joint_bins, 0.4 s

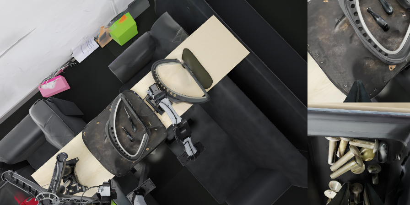R joints -5 135 111 -63 -2 -17, 465 -268 19, 5 2 -100, 20 -98 -1, 17. L joints 39 70 83 -89 42 68, 228 271 285, 56 -40 -72, -57 -82 1, 0. Camera 373 -160 1466, 6 -5 -100, -60 -80 0

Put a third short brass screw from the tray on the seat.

128 129 130 126 129 129 0 128 128 128 128 128 128 0
